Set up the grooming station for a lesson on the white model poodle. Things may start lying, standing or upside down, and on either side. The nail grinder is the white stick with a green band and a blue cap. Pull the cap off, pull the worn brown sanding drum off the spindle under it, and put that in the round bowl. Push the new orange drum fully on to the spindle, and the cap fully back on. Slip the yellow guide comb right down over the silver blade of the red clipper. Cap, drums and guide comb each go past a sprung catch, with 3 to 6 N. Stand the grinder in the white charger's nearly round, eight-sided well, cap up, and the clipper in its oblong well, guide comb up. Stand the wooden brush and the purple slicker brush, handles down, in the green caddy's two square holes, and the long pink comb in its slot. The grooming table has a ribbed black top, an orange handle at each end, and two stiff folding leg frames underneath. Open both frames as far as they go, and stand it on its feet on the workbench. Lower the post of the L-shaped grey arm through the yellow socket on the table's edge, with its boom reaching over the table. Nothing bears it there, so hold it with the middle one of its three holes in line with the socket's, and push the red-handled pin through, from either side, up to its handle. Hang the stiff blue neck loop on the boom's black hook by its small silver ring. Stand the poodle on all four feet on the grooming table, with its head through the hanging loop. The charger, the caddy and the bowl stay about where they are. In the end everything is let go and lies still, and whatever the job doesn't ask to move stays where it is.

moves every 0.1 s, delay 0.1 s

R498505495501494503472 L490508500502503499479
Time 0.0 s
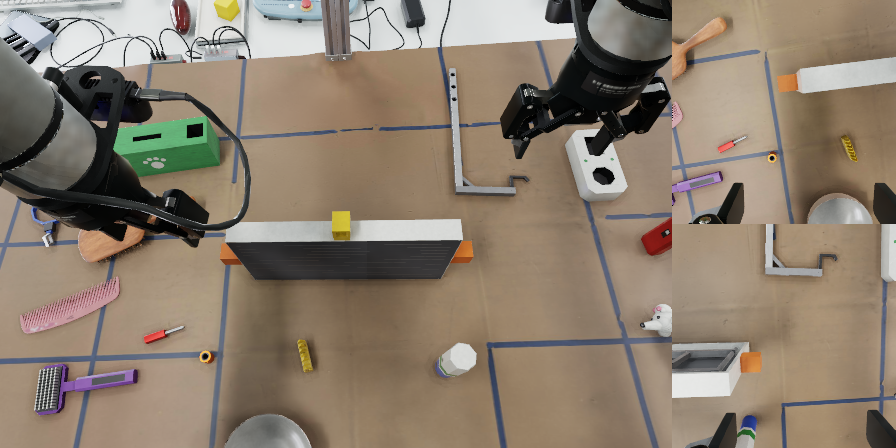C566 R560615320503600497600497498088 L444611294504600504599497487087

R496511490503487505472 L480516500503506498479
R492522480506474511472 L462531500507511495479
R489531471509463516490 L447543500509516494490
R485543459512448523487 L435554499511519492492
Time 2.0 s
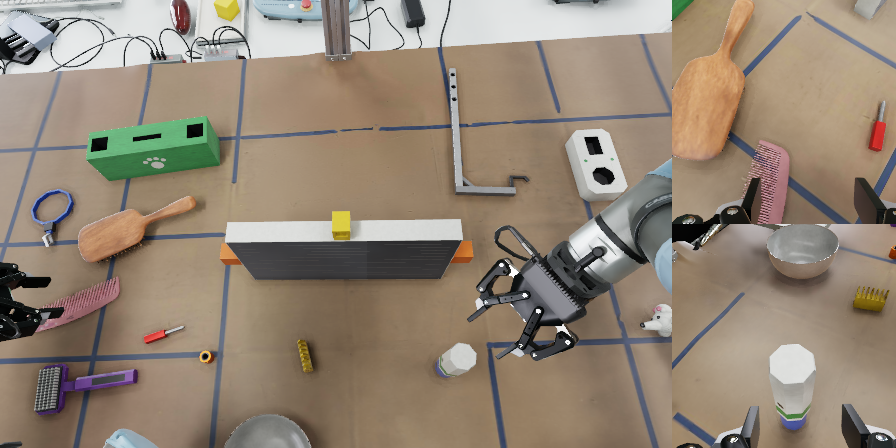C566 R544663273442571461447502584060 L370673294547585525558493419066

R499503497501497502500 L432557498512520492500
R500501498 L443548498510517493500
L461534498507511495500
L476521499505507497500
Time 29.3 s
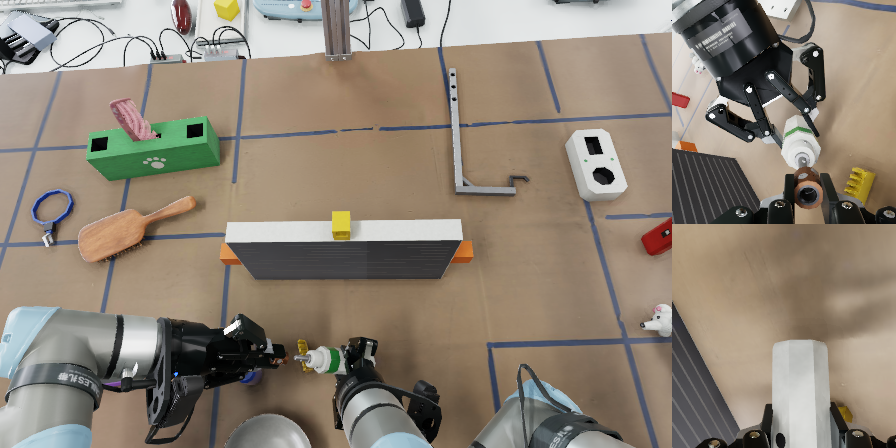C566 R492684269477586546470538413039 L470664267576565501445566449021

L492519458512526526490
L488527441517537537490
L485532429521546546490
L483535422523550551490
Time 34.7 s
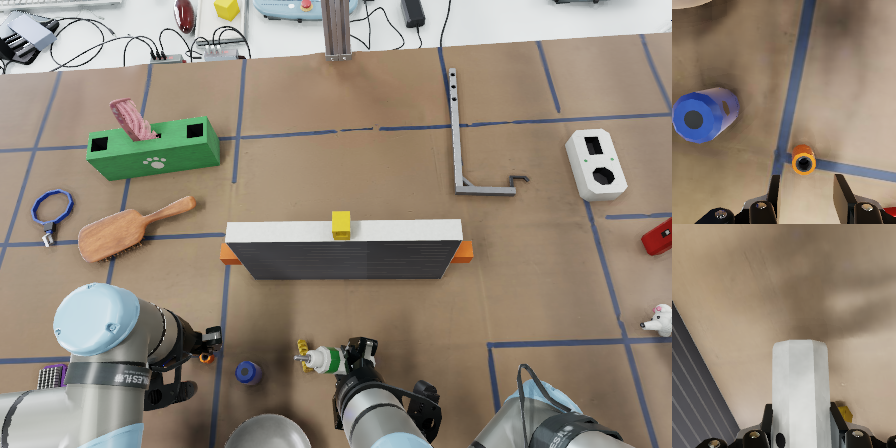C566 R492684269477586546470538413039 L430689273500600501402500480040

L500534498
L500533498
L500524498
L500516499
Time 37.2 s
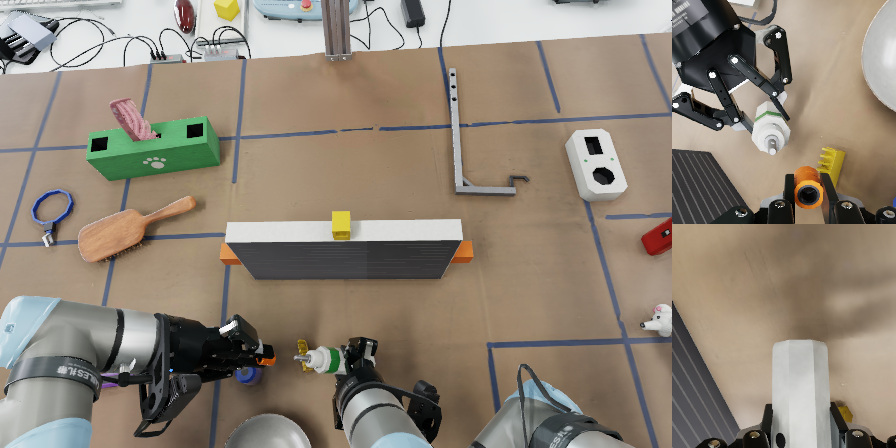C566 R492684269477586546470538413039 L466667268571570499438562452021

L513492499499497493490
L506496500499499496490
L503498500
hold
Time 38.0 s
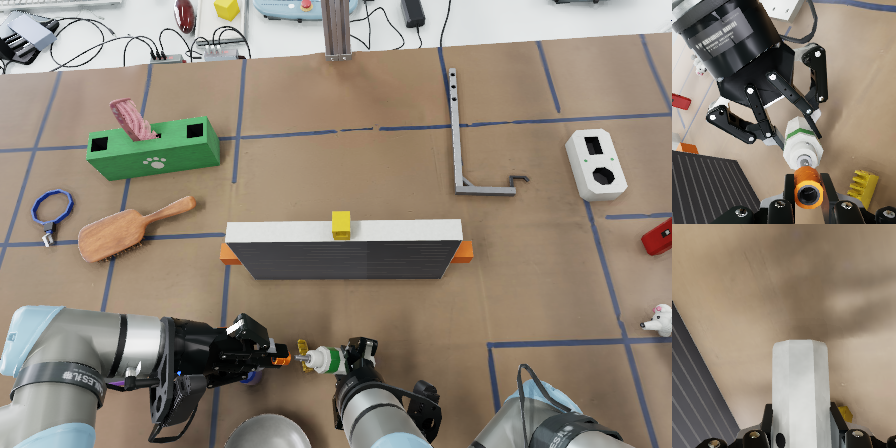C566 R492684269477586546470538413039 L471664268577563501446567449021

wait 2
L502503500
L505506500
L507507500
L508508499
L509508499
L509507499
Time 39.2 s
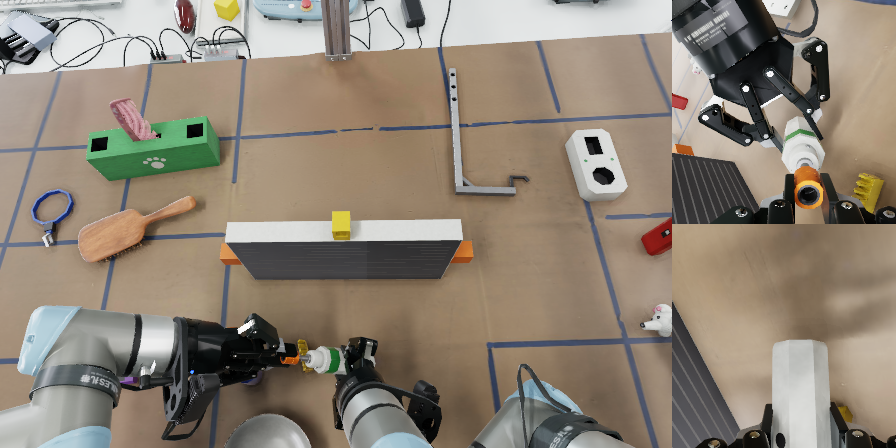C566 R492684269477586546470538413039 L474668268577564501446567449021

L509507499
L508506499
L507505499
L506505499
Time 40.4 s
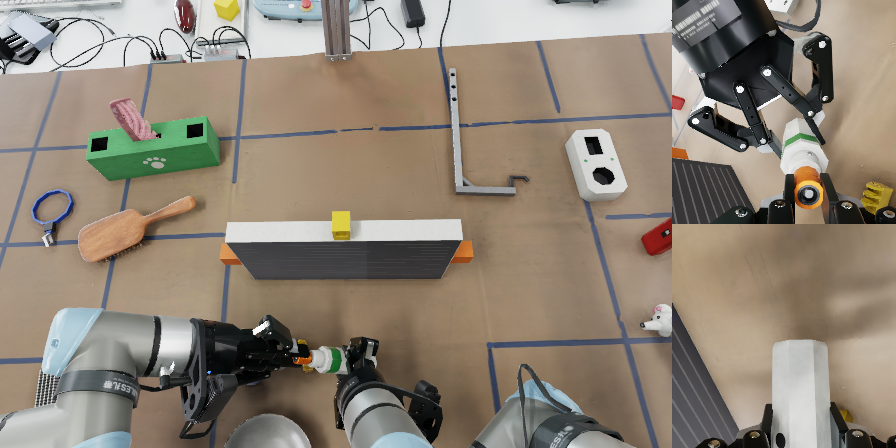C566 R493684269477586546470539413039 L478671269577564501445567449021

R498499500 L499499499
R498499500
R498499501
R498499501
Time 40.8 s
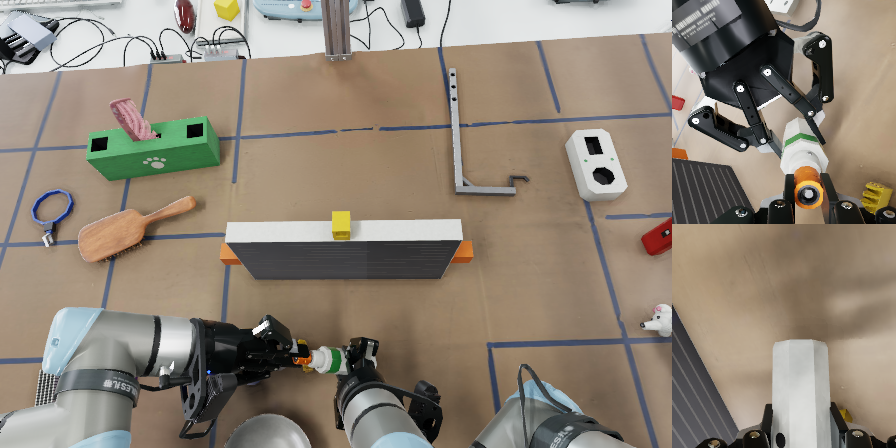C566 R493684269477586546470538413039 L478671268577563500446566449021

R499499501 L500499500500500500519
L500499500500500500519
L491491499500500500519
L481484499500500500519
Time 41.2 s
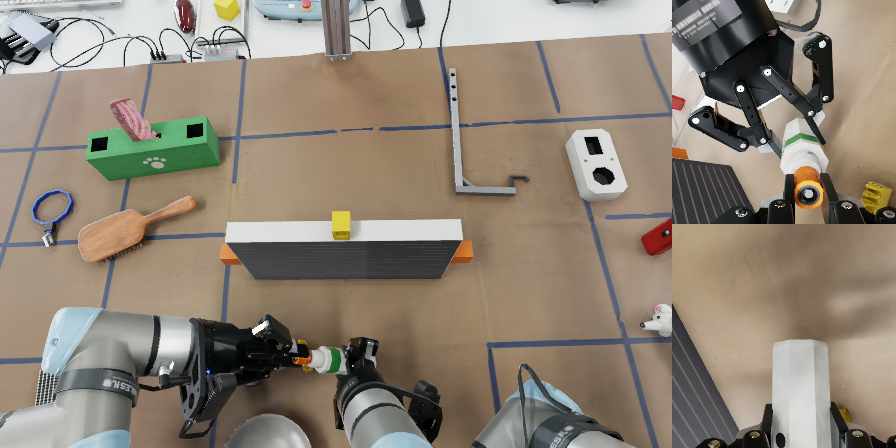C566 R492684269477586546470538413039 L477671268577563500446566449023

L470479499502502504530
L462477498503504508515
L459492496506512521515
L458506494509518533515
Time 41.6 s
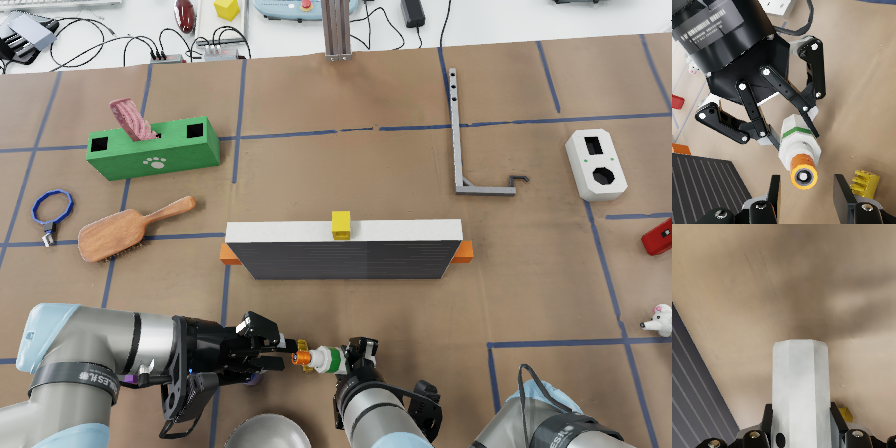C566 R492684269477586546470538413039 L471667268575566500443565450045

L456522492512526546500
L453532492515531556500
L455534494516531557500
L457533496515530555500
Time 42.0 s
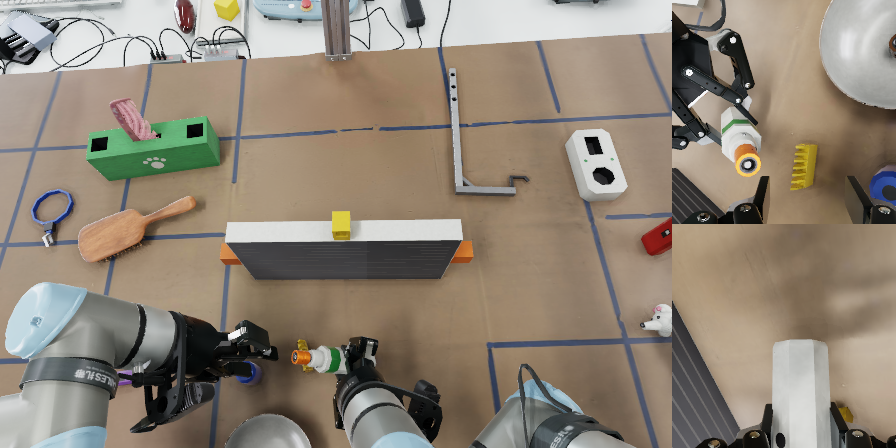C566 R492684269477586546470538413039 L460672265542590493412539472055

L465526498513524545500
L473520500511520535500
L482512500507513523500
L490507500505508514500
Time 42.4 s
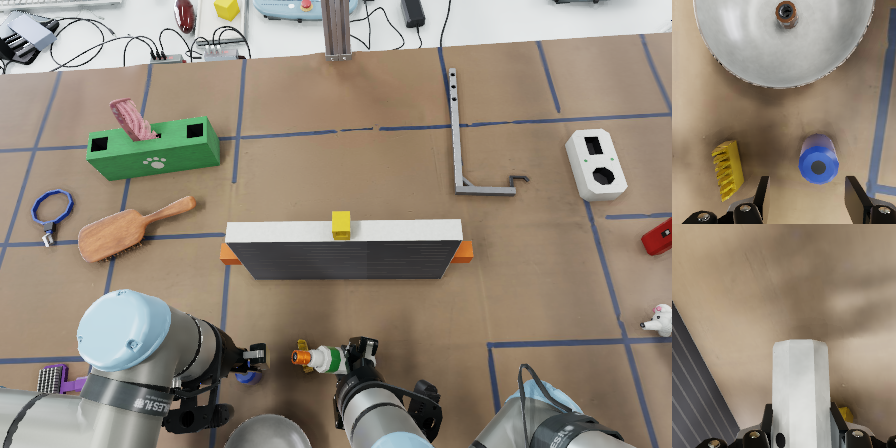C566 R492684269477586546470538413039 L452678265509600497401509492055

L495504500502504508500
L498502499501502504500
L499501499
hold
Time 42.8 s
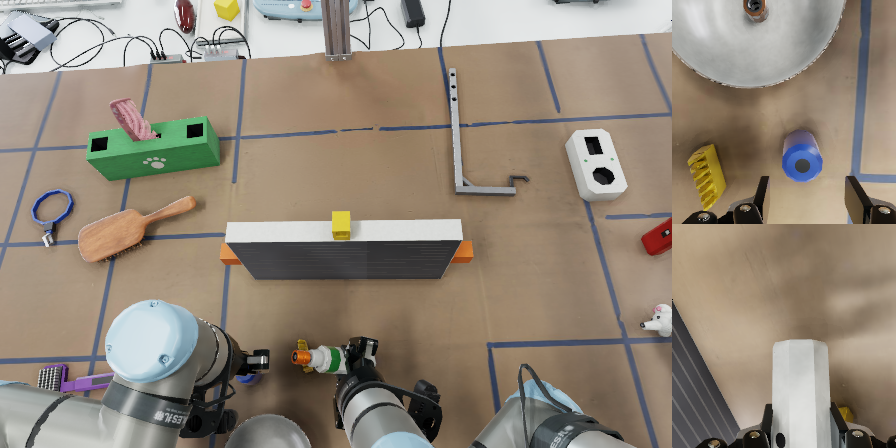C566 R492684269477586546470538413039 L450680265500600500400500497055

hold
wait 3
L501513500
L501525500
L501535499
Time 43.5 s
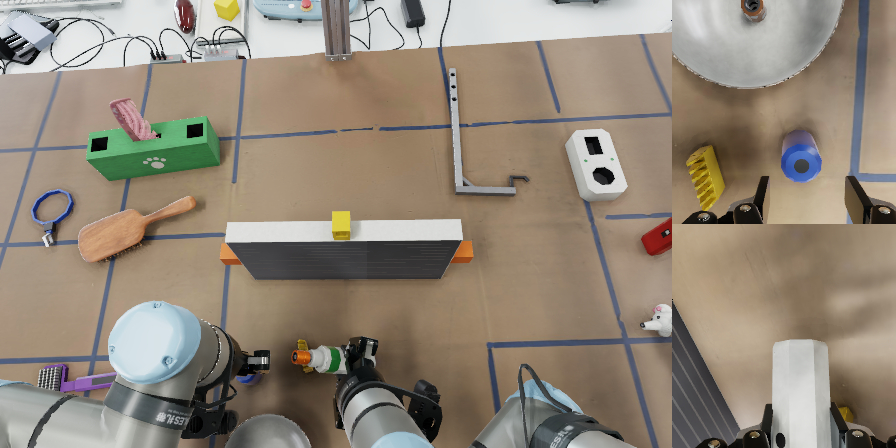C566 R492684269477586546470538413039 L450680265499600500400499498055

L501541499
L500540498
L500537498
L500527498
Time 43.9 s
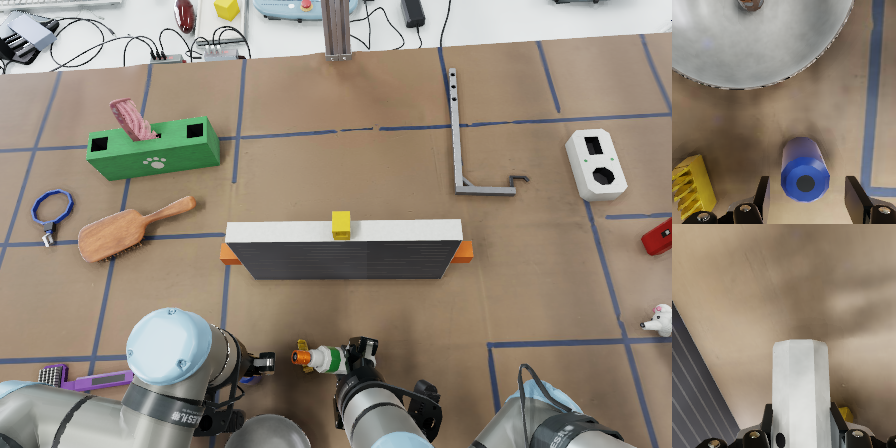C566 R492684269477586546470538413039 L450689265500600500400500498055

L500518498
L500510499500500500460
L500504499500500500460
L500501499500500500460
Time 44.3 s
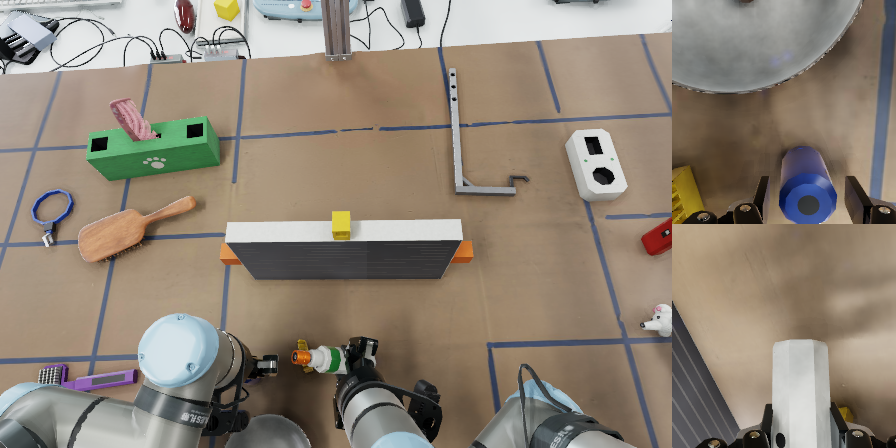C566 R492684269477586546470538413039 L450694265500600500400500498055

hold
L500498499500500500460
L500498499500500500464
L500498499500500500464
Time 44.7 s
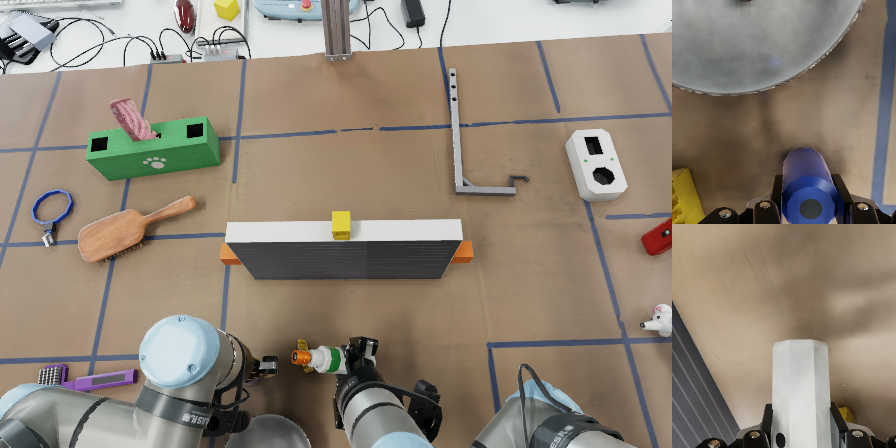C566 R492684269477586546470538413039 L450695265500600500400500498036

L500498499500500500464
L500498499
L500498499
L501484500499500499490
L501470500499499498490
L509449502497492486490
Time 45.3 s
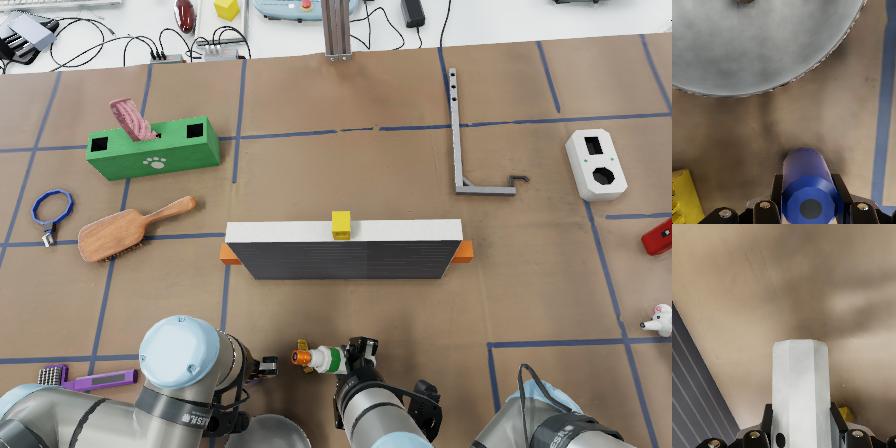C566 R492684269477586546470538413039 L450694264500600500400500497036

L515431504494485474490
L522424505490476457490
L527422506487468444490
L530429507487466440490
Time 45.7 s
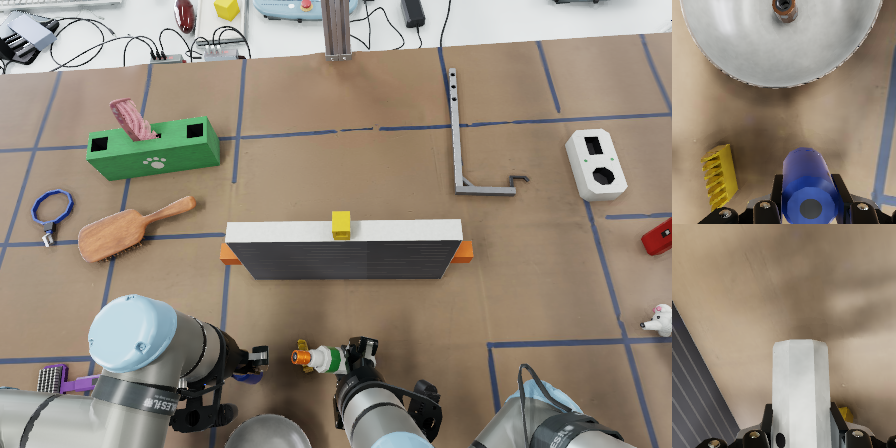C566 R492684269477586546470538413039 L453681265519598495403518487036

L533436509487465440490
L533447510490470450490
L533457510492475460490
L524470508495483473490
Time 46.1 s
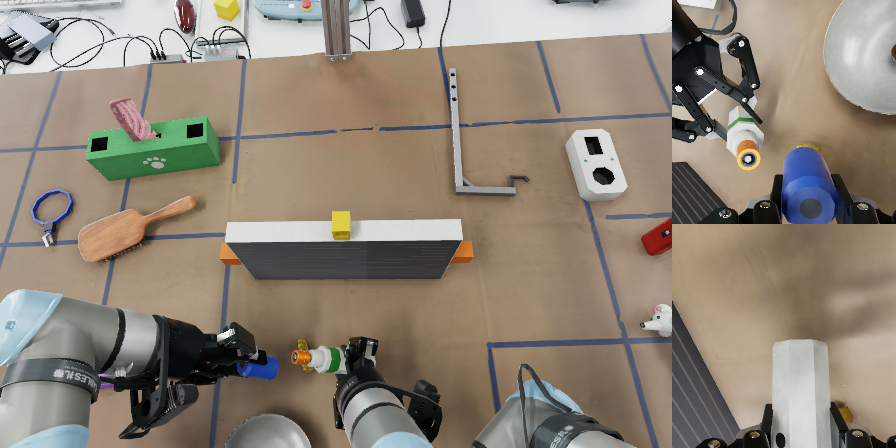C566 R492684269477586546470538413039 L461667266563578496428556458036

L516480506497490484490
L508488503499495491490
L504493501499497496490
L502496500
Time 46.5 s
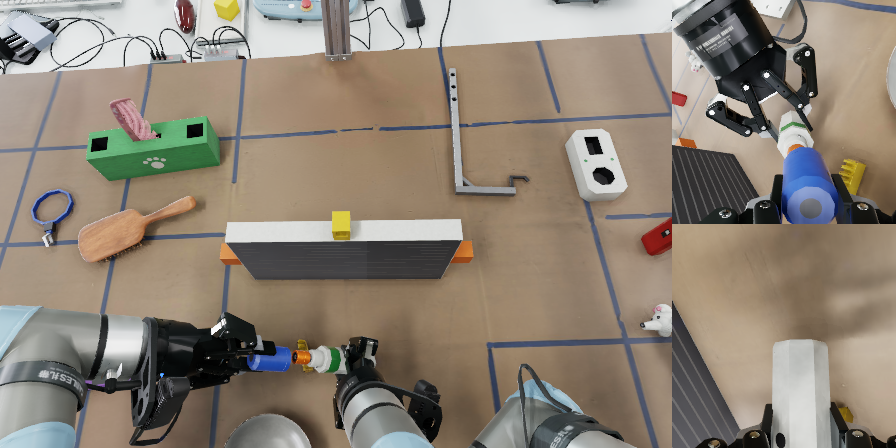C566 R492684269477586546470538413039 L466662267576565501444566449036

L501497500
L500498500
hold
hold
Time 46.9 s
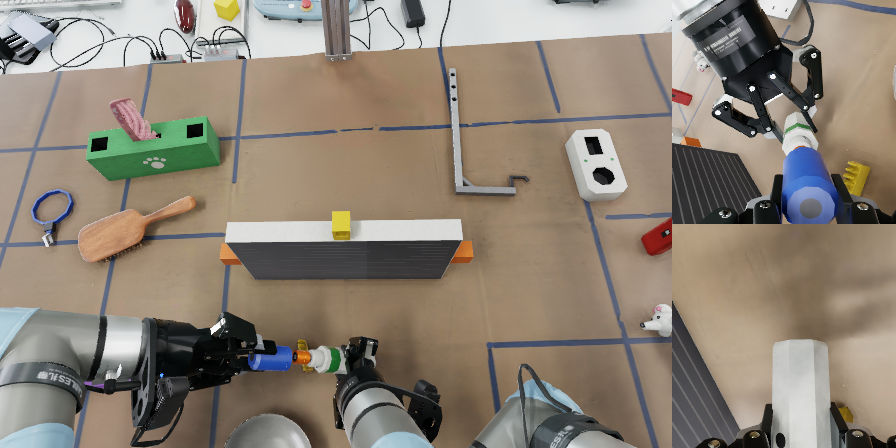C566 R492684269477586546470538413039 L466661267577564502446566448036

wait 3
L502503501500501500490
L505505502
L507507503500502499490
L508509503
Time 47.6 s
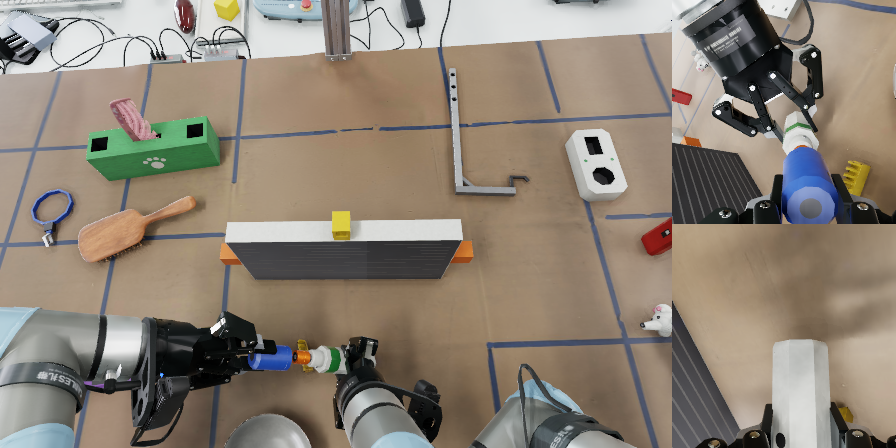C566 R492684269477586546470538413039 L466661268576565502445566449036

L509509502
L509509501
L509509500
L509508499
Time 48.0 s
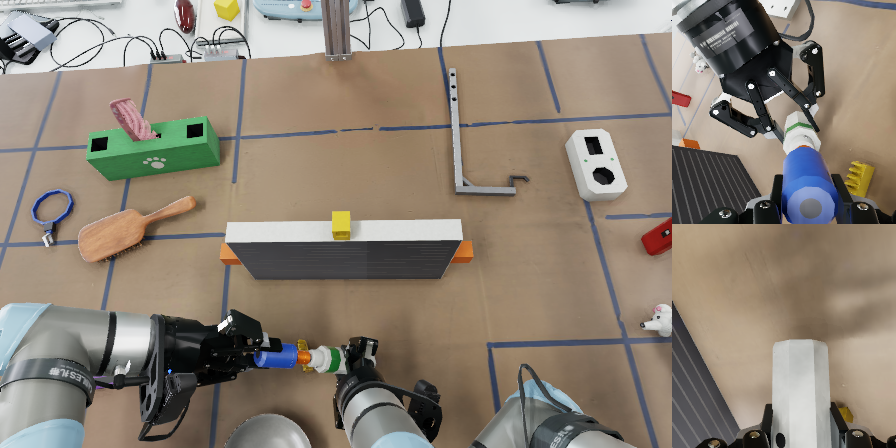C566 R492684269477586546470538413039 L468663269577564501445567449036

L510509499
L511510499
L512510499
L513511499
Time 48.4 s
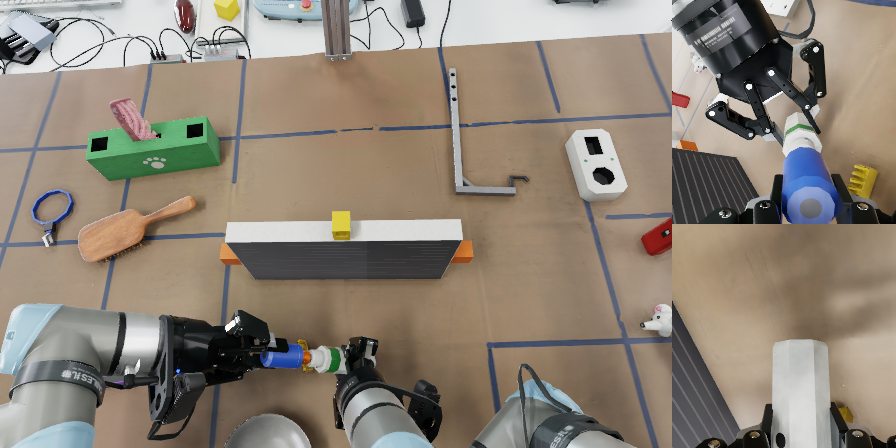C566 R492684269477586546470538413039 L470665269577564501445567450036

L513511499
L514511499
L513511499
L513511499
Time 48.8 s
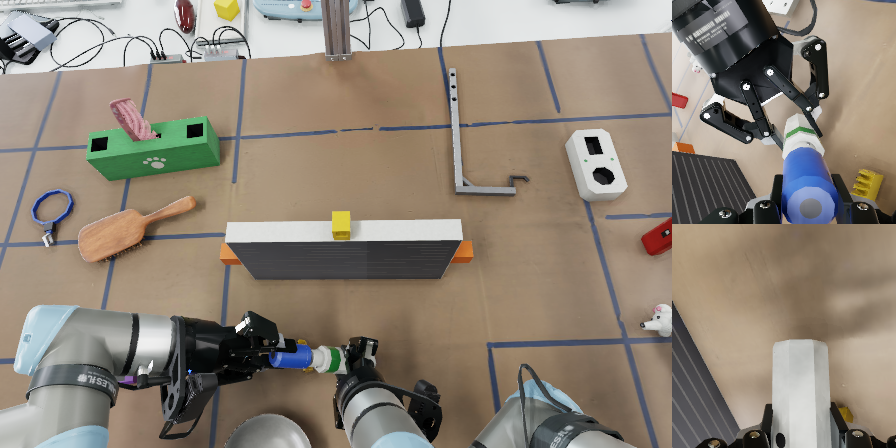C566 R492684269477586546470538413039 L473667269577564501445567450036

L512510498
L511509498
L509507499
L508506499
